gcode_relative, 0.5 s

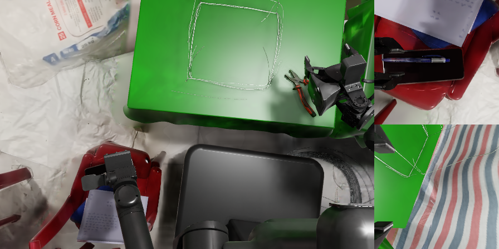R 500 -129 187, 88 19 -43, 26 -96 11, 104. L 123 506 -148, -3 20 -98, 98 19 1, 34. Camera 228 262 1165, 6 0 -100, 0 -100 0

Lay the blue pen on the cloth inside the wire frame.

T1 G91 G1 X-28.5 Y11.5 Z-71.5 A-7.2 B11.7 C15.5 S104.5
T2 G91 G1 X0.0 Y0.0 Z0.0 A0.0 B0.0 C0.0 S33.6
